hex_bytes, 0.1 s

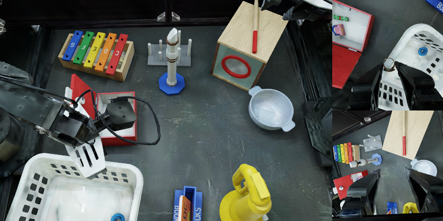R 222 439 449, -25 87 42, 92 35 -17, 45. L -157 617 207, 13 99 7, 45 0 -89, 23. Camera 770, 0 89 45, 100 1 0

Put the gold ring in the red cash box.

8008008008008008003F687C77B8588097D07E7FFF
